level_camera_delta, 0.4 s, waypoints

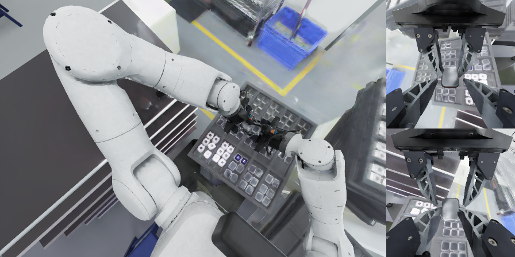R 234 628 167, -53 66 53, 54 -22 81, 36. L 211 623 180, 54 83 -13, -54 22 -81, 53. Camera 939, 0 97 25, 100 0 0

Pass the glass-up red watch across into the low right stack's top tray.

R519495462498488494464 L460473517497489501501
